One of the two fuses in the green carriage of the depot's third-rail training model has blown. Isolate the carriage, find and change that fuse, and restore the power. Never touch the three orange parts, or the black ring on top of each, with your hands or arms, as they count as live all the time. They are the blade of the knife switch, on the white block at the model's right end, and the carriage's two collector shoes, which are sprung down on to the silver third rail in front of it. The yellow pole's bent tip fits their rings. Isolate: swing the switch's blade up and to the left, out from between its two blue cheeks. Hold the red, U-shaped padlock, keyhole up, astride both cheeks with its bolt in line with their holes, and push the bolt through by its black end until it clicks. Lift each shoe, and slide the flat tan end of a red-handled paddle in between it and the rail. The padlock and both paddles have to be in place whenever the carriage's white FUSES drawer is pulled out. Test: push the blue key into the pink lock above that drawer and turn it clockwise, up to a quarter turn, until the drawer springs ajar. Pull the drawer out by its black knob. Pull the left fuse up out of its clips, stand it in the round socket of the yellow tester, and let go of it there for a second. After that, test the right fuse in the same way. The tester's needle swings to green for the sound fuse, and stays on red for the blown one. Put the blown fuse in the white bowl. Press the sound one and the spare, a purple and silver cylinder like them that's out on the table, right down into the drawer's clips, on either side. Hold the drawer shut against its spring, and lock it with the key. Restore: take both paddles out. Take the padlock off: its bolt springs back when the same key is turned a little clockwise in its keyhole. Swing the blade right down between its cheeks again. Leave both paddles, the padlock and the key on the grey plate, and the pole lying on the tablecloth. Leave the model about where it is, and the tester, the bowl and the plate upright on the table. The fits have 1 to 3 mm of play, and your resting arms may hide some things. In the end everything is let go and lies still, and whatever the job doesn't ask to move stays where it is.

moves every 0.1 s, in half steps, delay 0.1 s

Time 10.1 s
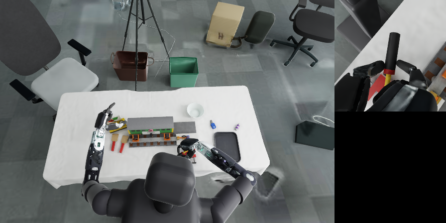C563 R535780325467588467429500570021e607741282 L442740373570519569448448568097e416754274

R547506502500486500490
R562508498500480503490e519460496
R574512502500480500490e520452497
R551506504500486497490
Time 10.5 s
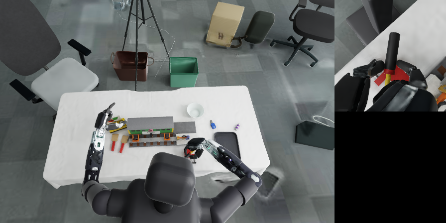C563 R545782324470588463421499561021e610736281 L442740373570519569448448568097e416754274

R548508504500486497490
R560514500500480500490
R568518501500480500490
R547514499500488500490e504474505
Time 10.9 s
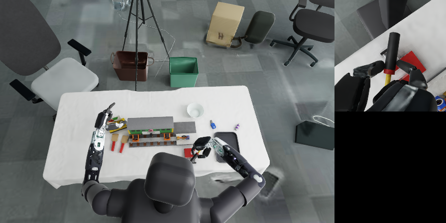C563 R558784324477588459412499548021e612732281 L442740373570519569448448568097e416754274

R537512499499490498490e502472509
R538508504502488499490
R535510503502490499490
R528510501500492500490
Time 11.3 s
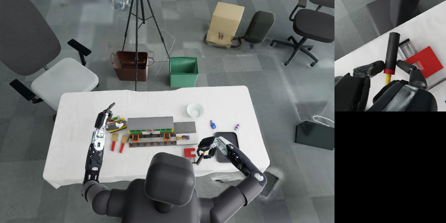C563 R566787324481588458409500541021e612729281 L442740373570519569448448568097e416754274

R521508501500494500490
R517506500500496500490e499484508
R513504500500496500490e500482510
R515500504
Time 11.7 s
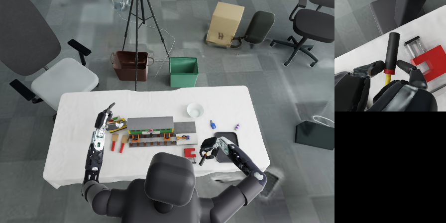C563 R569788324482588456407500537021e612728282 L442740373570519569448448568097e416754274

R512502503501496502490
R513504500
R511504502500496500490
R506502501
